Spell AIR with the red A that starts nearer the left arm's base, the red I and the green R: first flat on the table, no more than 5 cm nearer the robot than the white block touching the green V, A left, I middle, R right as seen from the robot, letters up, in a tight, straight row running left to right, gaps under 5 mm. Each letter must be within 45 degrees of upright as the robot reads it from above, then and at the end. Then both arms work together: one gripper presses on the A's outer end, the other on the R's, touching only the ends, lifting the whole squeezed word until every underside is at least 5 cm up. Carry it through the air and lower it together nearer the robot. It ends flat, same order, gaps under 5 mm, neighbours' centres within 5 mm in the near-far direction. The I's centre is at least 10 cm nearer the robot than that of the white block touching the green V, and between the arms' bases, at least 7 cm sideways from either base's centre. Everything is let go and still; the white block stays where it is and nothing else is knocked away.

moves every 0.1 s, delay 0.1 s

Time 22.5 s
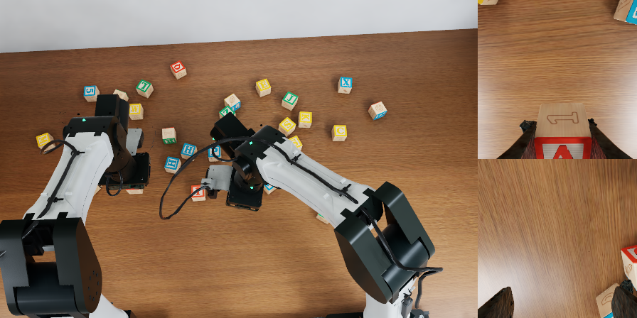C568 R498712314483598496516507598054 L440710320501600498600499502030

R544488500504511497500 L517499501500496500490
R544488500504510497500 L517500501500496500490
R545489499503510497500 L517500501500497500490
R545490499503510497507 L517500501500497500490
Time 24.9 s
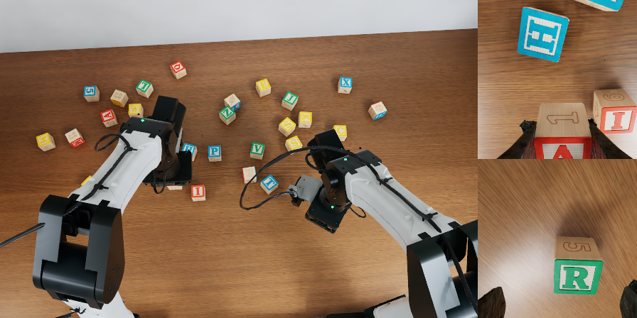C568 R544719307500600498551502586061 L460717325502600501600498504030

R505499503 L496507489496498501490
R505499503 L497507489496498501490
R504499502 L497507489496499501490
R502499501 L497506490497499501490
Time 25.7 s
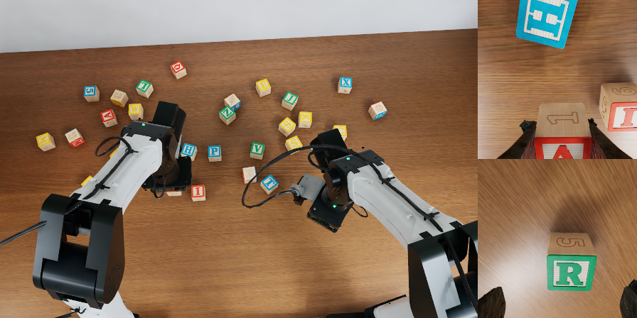C568 R545719307501600498552501585061 L459719322501600498600499505030

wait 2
R502503501 L502502500
R504507502501501500500 L505506499
R505516501500502500500 L506515499
R504524500 L506522498
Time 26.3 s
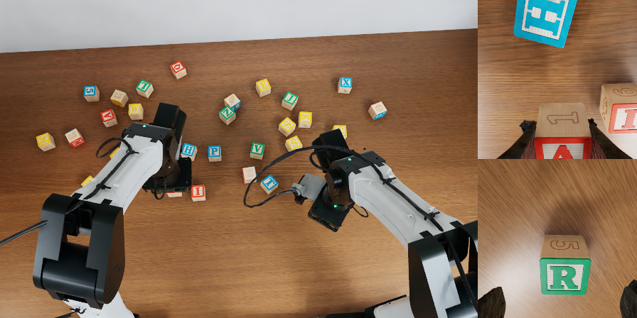C568 R546720308500600500553500585061 L460720321501600499600499505030

R503525497 L503522497
R502520495497501499500 L501519496
R501511496 L501510499
R501506498 L501505500
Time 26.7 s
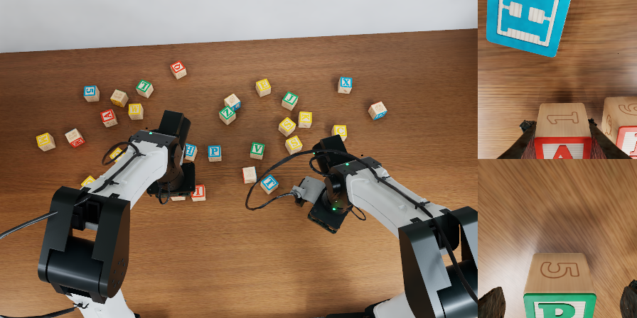C568 R547726309500600500554500584061 L461726321501600498600499506030

R500504498 L501503500
R500503498 L501503500
R500503498 L501503500
R500503498 L501502500
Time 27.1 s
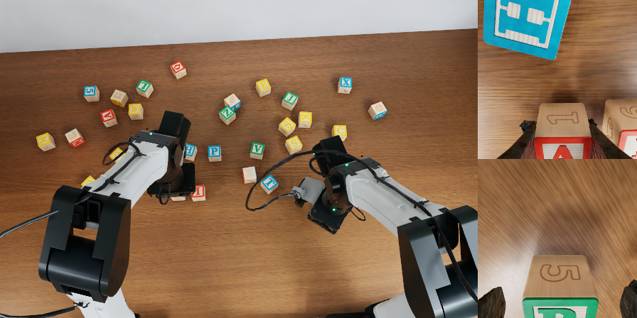C568 R547727309500600500554500584061 L461727321501600498600499506030

R500503498498500500460 L501502500499500500514
R500502499499500500460 L500501500500500500511
R500500500500500500480 L500500501500500500507
R500500500500500500491
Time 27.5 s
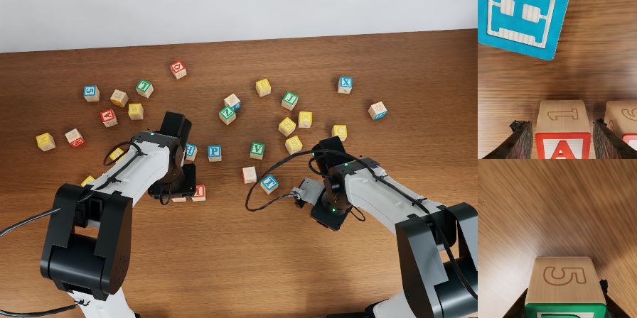C568 R547728308501600499554501584029 L461727320501600498600499506041

R500500500500500500491
R500500500500500500491
R498488505 L502486506
R497476510 L503473511
R495459513501501501490 L503463514
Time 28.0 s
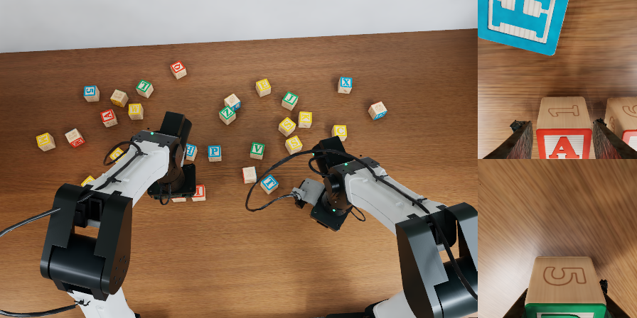C568 R547727307501600497554502584029 L461726320501600496600500505041

R493446516504502501490 L504460515505500499500
R483446516506509502490 L501469509506500496500
R474450518508515502490 L499474509509500493500
R476466514507513502490 L500479508508501493500
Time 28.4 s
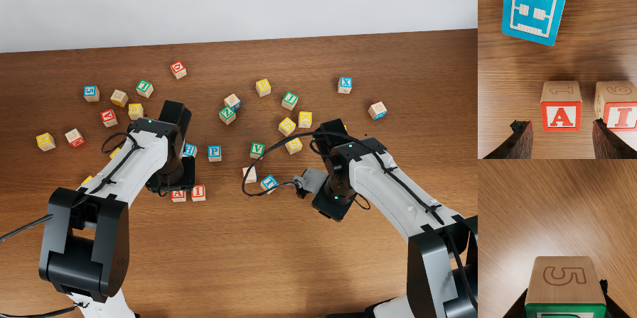C568 R545714310502600494558503582029 L461719321501600495600500505041

R470478512505515501490 L496486502507501491473
R463486512504517501490 L494493497506502490473
R458489512503518501490 L492494495506502489486
R458495511501520501490 L493493495506503489486
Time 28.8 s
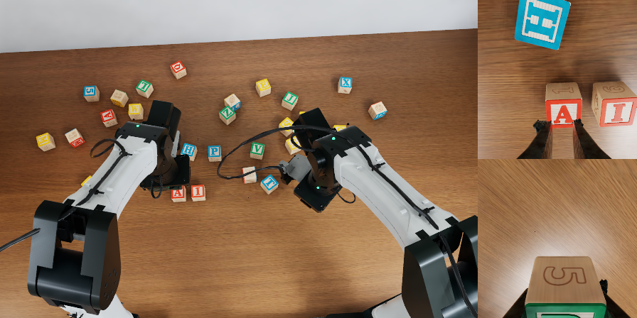C568 R536708313501600498568501574029 L460717322507600501600493506014

R457496510501521501490 L494493495507503488486
R455496511502520501490 L494493495507503488500
R454495510501520501490 L494493494507504488500
R454495511501521501490 L494493495507504488500
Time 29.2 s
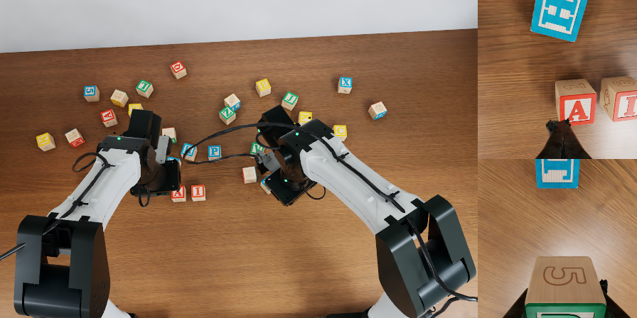C568 R523709316501600498579500561029 L456718320516598506598483505000

R455496511501521501490 L495493495507504488500
R454496510501521501490 L495493495507504488500
R453496509501521501490 L495493495508504488500
R453496509502520501490 L496492496508504488500
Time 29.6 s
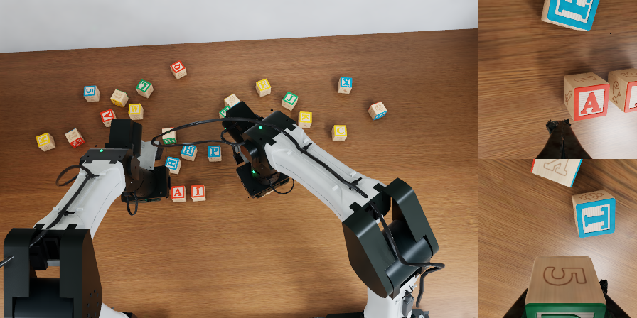C568 R509709320502600498589500545029 L453719318525596511596474504000

R453497509502521501490 L497494496508504488500
R454497509501522501490 L499496498509504487500
R460497508501520501490 L500496498508504488500
R465499506501519501490 L502504499506504491500
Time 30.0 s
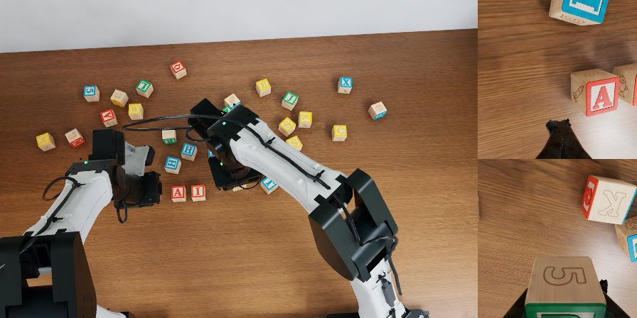C568 R495710323502600498596499527029 L451721317535593515594465502000

R471501504501518501490 L504510501506504493500
R477501502501515501490 L504512500504503495500
R485505500501510501490 L506513498501502496500
R490507499501506501490 L507510499500502496500
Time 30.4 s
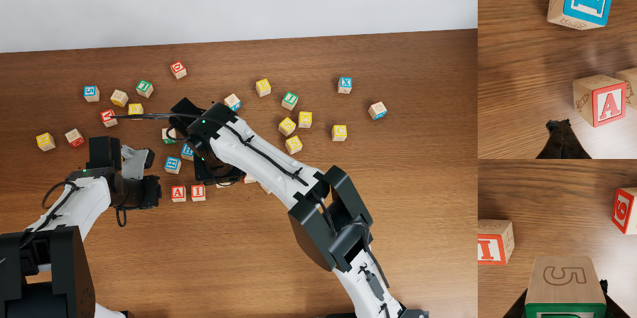C568 R488712325501600498599499511029 L452724318539590520592461498000

R493508498501503501490 L508507501500502497500
R493510497 L508506501500501497500
R496512495 L509505501500501497500
R495509495 L507503499500500497500
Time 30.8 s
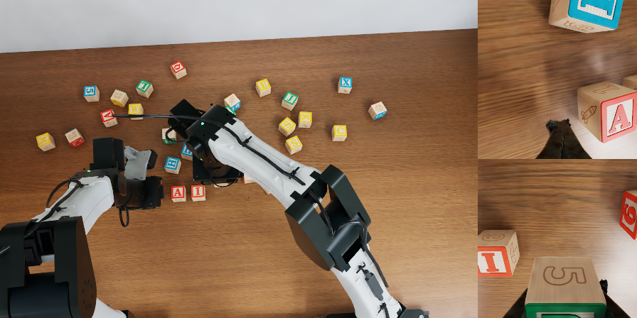C568 R487714325500600499600500506029 L452727319539590520592460497000

R496510494 L507502499
R496510495 L507500500
R496511495 L508500501
R496509495 L507500501
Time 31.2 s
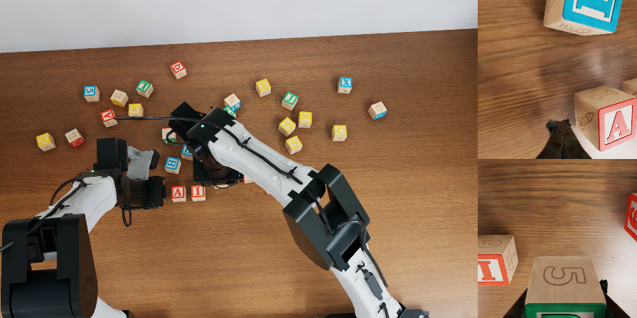C568 R487716325500600499600500506029 L454728319540590520592460497000

R496506495 L505499501
R496504495 L504498501
R496503495 L503498501
R496503495 L503498501
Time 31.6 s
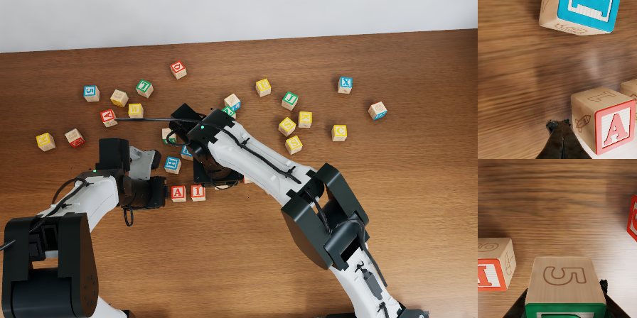C568 R487717325500600499600500506029 L454728319540590519592460498000

R496503495 L503498501
R496502496 L503498501
R498502497 L503498500
L502499500
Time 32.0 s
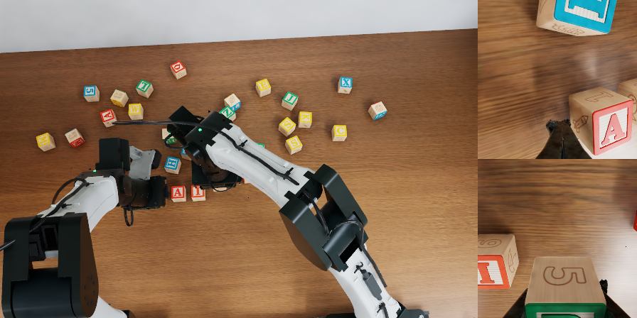C568 R486718324501600499600499507029 L455728319541589519591459498000

hold
hold
hold
hold
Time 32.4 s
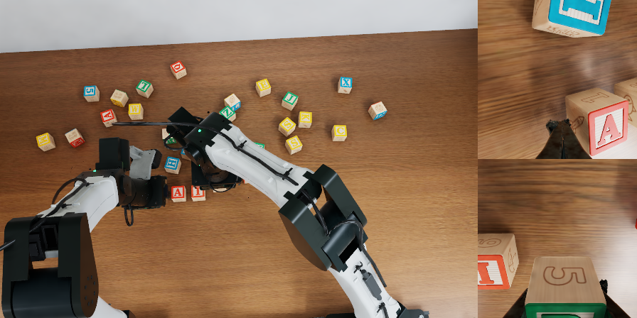C568 R486718324501600499600499507029 L455728319542589520591458497000

R497504498
R495508495
R495517494
R497525494
R500523497
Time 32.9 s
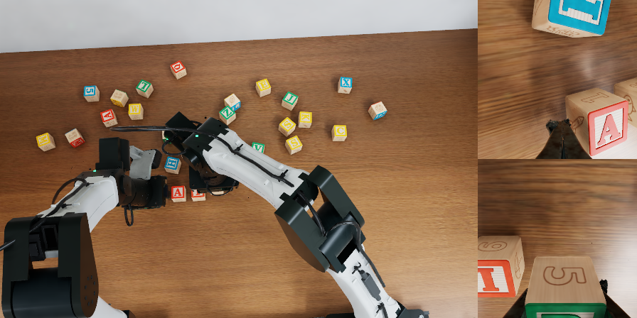C568 R484721323500600499600500507029 L455728319542589520591458497000

R502518498
R501508499
R500502500
hold
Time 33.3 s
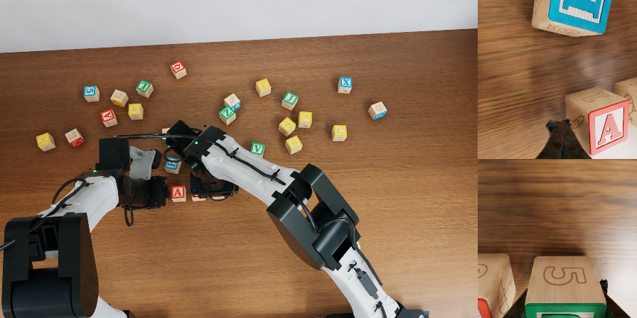C568 R485727322501600499600499507029 L455728319542589519591458497000

hold
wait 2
R499499501500500500514
R499499500500500500511
R499499501500500500507
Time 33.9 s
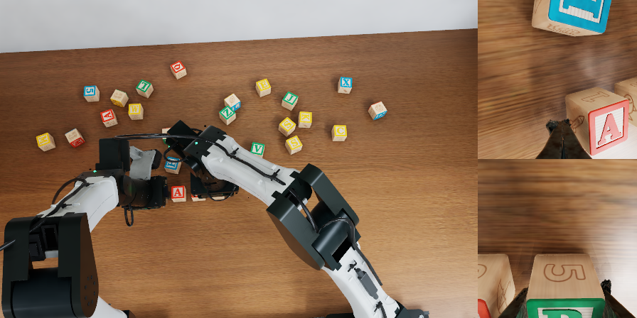C568 R485727322501600498600499507037 L455728319542589519591458497000

hold
hold
R499498501
R495482505
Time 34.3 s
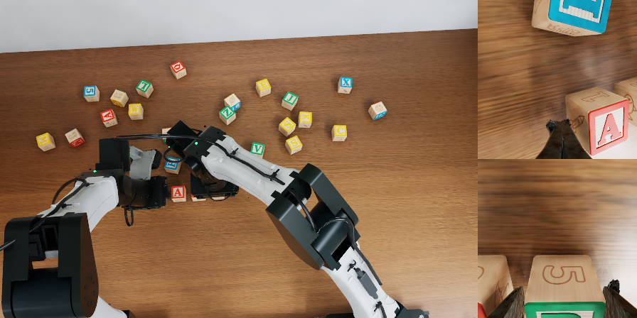C568 R485728322501600498600499507040 L455728319542589519591458497000

R491467508
R491460509
R493463507502500503500
R501477501503500506500
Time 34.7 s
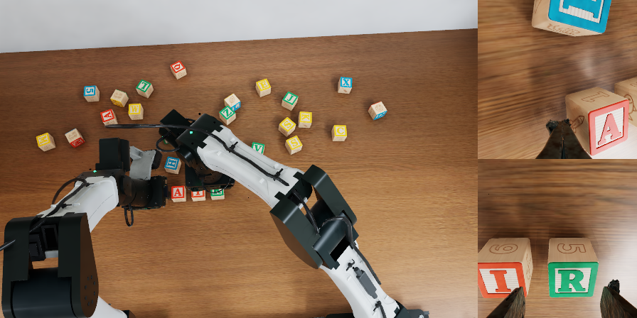C568 R483719324501600498600499507040 L455728319542589519591458497000

R505486499505499511500
R514489495507498517473
R521487493508497521473
R527487492507497522474
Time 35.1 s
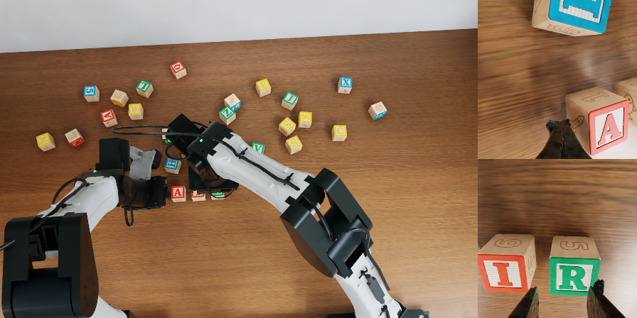C568 R484719323490599504599509508020 L455728319542589519591458497000

R530491491507497521486
R525496490506496521500
R520499489506495520500
R512506492503495514500
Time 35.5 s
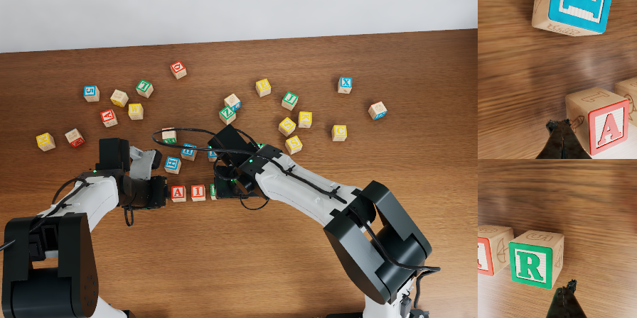C568 R492720322468594514595530510000 L455728319542589519591458497000

R507511493501496509500
R502511496501496506500
R503508497500497504500
R503510498
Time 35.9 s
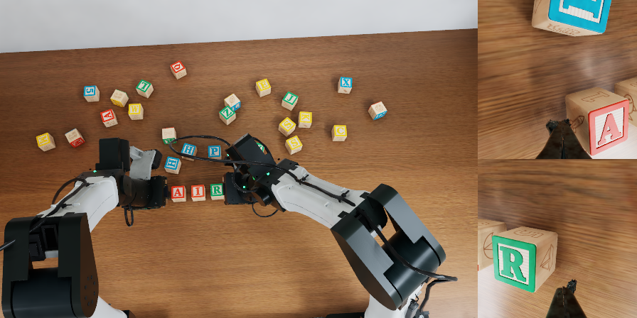C568 R493723321459590516591539514000 L455728319542589519591458497000

R501511500
R500512500
R500510500
R498507502
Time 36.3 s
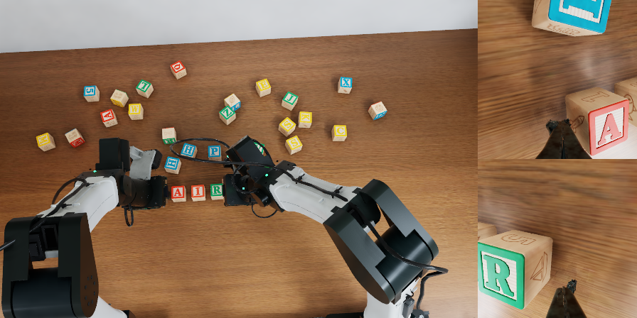C568 R492727321459590515591539514000 L455728319542589519591458497000

R499504502
R497502504
R494499506
R494497506
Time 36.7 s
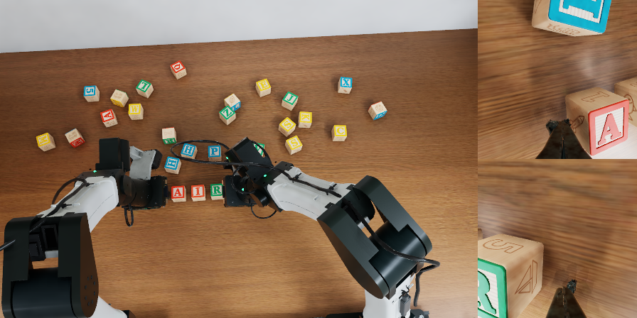C568 R492730321460590514591539514000 L455728319542589519591458497000

R495495505
R496495503
R496495503
R496495503
R496495503
R497496503
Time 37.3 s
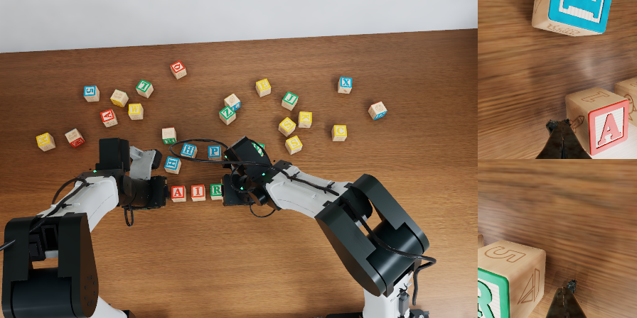C568 R491730322459590514591539514000 L455728319542589519591458497000

R498496502
R499497501
R499498502
R500498502
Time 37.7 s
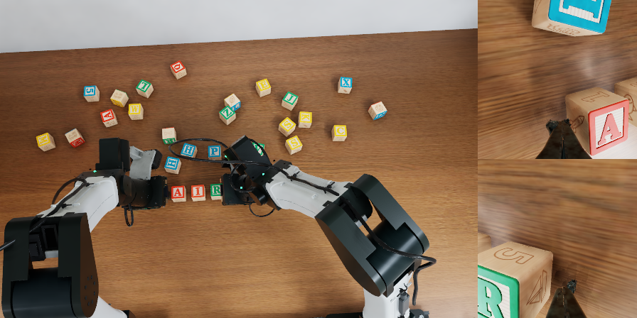C568 R491729322458590514590540515000 L455728319542589519591458497000

R500498502
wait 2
R500499500500500500515 L501500500500500500515
R499499500500500500515 L502501500500500500515
R496499500500500500510 L505501501500500500511
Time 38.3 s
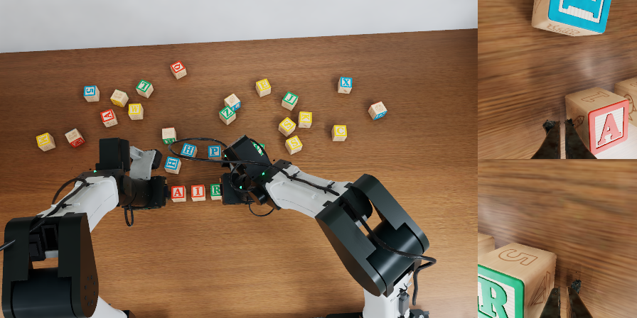C568 R490729322458589514590540515009 L455728319542589519591458497009

R494500500 L507502500
R496501499 L506502500
R495503497 L505502499
R494505495 L506501500
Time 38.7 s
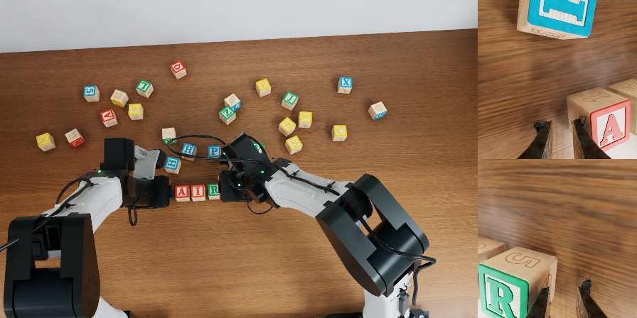C568 R489727324457589516590541515014 L457728320542589520591458496014

R495505495 L505501499
R496507495 L504501499
R498508495 L502501500
R498507495
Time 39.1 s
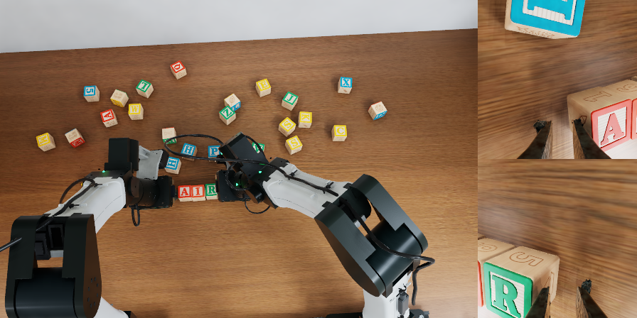C568 R488727324456588516589542516014 L459728320542589519591458497014

R499507494
R500507495499501498486 L500501500500500500485
R500507495499500497486 L501501500500500500485
R501508495498500497500
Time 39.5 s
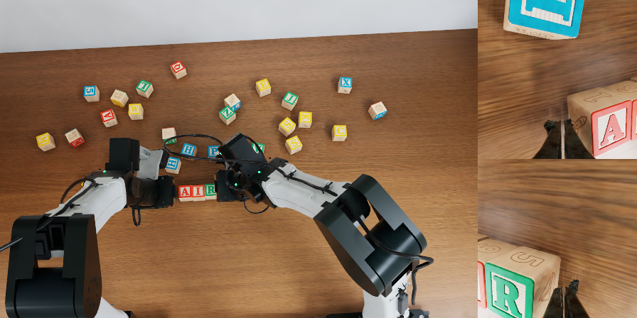C568 R487727323456588516589542515001 L459728320542589520591458497001

R501507496
R502505498
R501502499
hold
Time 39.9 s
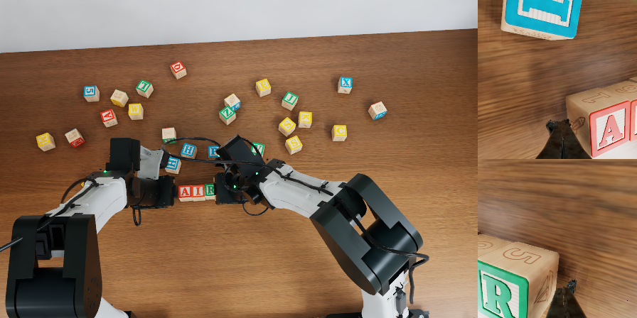C568 R487728322457589514590541515000 L459728320542589520591458497000

hold
hold
hold
hold
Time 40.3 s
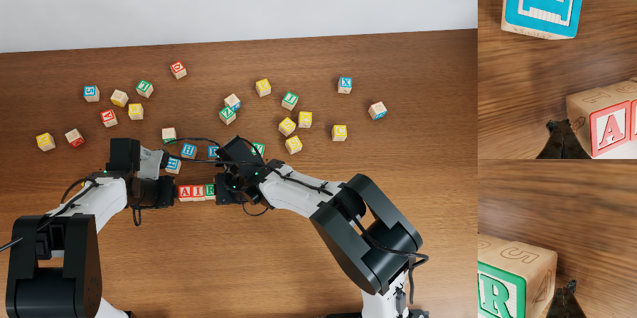C568 R487729322457589514590541515000 L459728320542589520591458497000

hold
R498500500 L502500500
R495499500 L505500500
R490499499 L511500501
R486500499 L515500501
R487500499 L514500500
R485498498 L516499499
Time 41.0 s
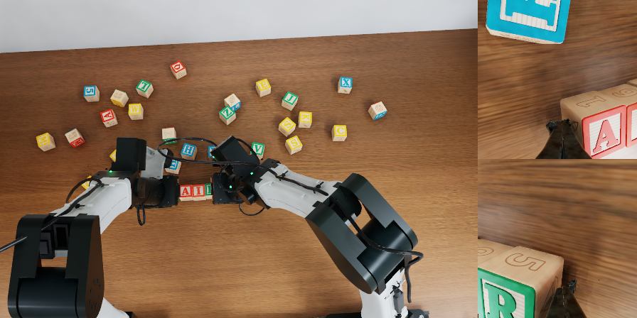C568 R486729323460590515592538514000 L461729320539590520592461497000

R485496497500499504500 L515498498499501496500
R485495496500498505500 L515498498499502495500
R485485496500497505500 L515489498499503494500
R485475496500497505500 L514481497499503494500
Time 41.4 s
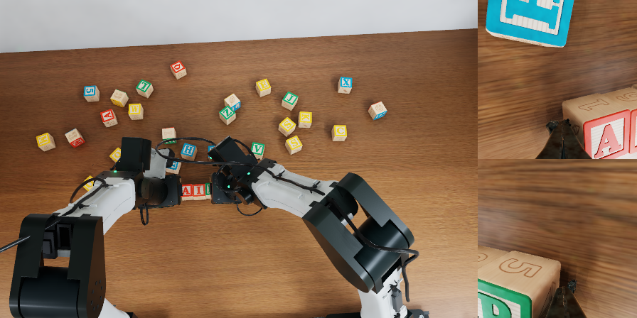C568 R486730323463591516593536512000 L461729320536591521593463499000

R485456496500497506500 L514464499500503494500
R484437500502497507500 L514447506503503493500
R483427504504498509500 L513439514507503493500
R481427507505498511500 L512441517508502494500
